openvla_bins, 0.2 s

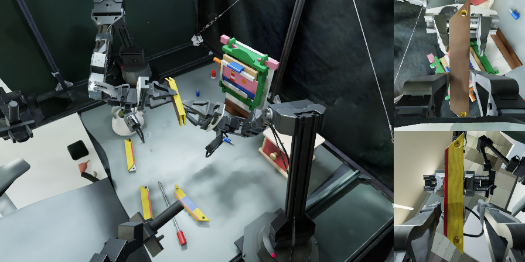R -40 -76 804, -94 -29 -19, -28 32 90, 45. L -74 -108 796, 95 4 31, -30 33 89, 25. Camera 794, -1 -65 -76

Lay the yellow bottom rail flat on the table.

125 128 127 128 128 128 186 128 128 128 128 128 128 0
